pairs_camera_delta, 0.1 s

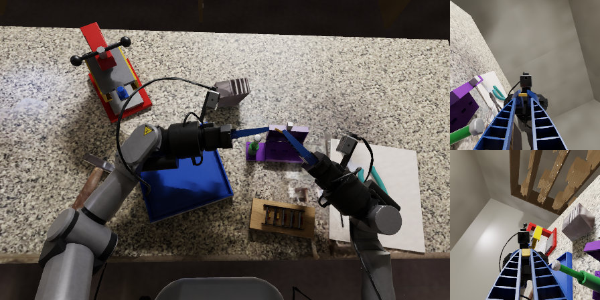R 147 -34 747, -70 -71 1, 8 -6 100, 13. L 92 -46 749, 99 -12 -7, -7 6 -100, 22. Camera 848, 6 -34 -94

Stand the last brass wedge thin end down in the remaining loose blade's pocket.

R: position x=+0 y=-1 z=-3 rotation rx=+0.2 ry=+0.0 rz=-0.2 grip=-4 | L: position x=-1 y=-1 z=+0 rotation rx=+0.1 ry=-0.2 rz=-0.1 grip=-1
